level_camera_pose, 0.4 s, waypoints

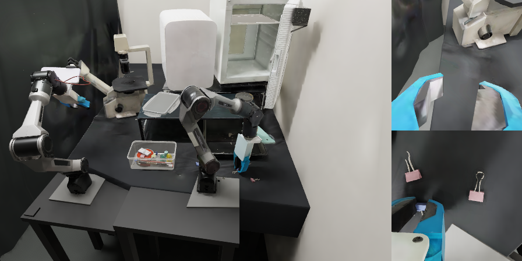R 203 772 793, 2 100 1, 45 0 -90, 16. L -531 583 1003, 0 69 72, 100 -3 3, 40. Camera 786, 1 58 81, 100 -1 0
R551693448502600501545500410016 L367646501500569572600497503040

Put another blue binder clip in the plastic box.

R551684449506600504548500412002 L367646501500569572600497503041
